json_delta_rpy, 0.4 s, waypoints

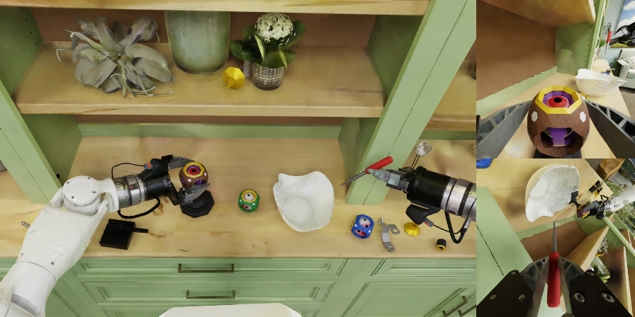R 533 -349 242, 63 73 -29, -50 66 56, 16. L 608 75 126, 45 -86 -23, -88 -47 0, 84. Camera 2 2 909, 65 -4 -76, -3 -100 2

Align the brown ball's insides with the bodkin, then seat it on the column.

{"right": {"position": {"x": 0.2, "y": 0.0, "z": -0.2}, "grip": 0.00}, "left": {"position": {"x": -1.0, "y": -0.9, "z": -3.4}, "rotation": {"roll": 0.5, "pitch": -0.1, "yaw": 0.0}, "grip": 0.99}}
